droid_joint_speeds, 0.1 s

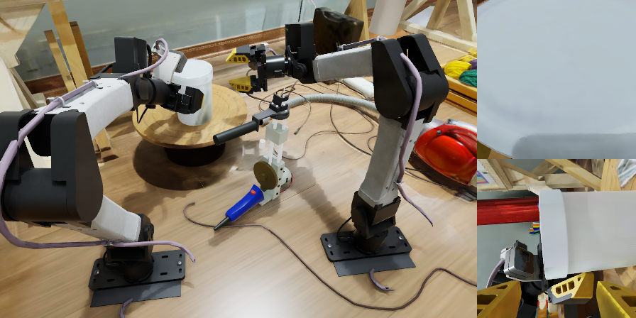R joints 17 96 69 12 -65 78, 368 12 281, 12 99 -10, -4 -10 -99, 52. L joints -8 66 52 -17 24 14, 346 146 238, 72 -50 -47, -58 -81 -2, 93. Camera -339 86 615, 74 -10 -67, -13 -99 0

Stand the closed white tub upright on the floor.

[0.00, 0.00, 0.00, 0.00, 0.00, 0.00, 0.45, -0.04, 0.10, -0.02, 0.19, -0.02, -0.06, 0.00]
